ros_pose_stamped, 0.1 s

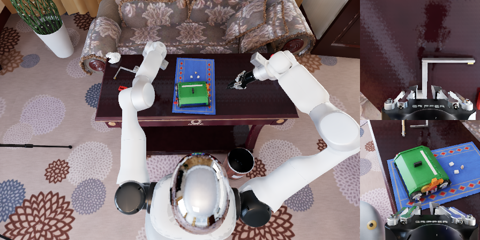R 574 -173 181, 17 55 -82, 96 -29 1, 18. L 760 330 37, 25 44 -86, -94 33 -10, 29. Camera -84 43 1054, 46 2 -89, 6 -100 1
right_pose: {position: {x: 0.5736, y: -0.1725, z: 0.1808}, orientation: {x: -0.767, y: -0.567, z: -0.244, w: 0.177}}
right_gripper: {position: 0.0179}
left_pose: {position: {x: 0.7596, y: 0.3297, z: 0.0369}, orientation: {x: -0.570, y: 0.779, z: 0.109, w: 0.239}}
left_gripper: {position: 0.0289}

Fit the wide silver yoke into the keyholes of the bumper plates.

right_pose: {position: {x: 0.5736, y: -0.1725, z: 0.1809}, orientation: {x: -0.767, y: -0.567, z: -0.244, w: 0.177}}
right_gripper: {position: 0.0181}
left_pose: {position: {x: 0.7617, y: 0.3360, z: 0.0283}, orientation: {x: -0.571, y: 0.777, z: 0.111, w: 0.240}}
left_gripper: {position: 0.0295}
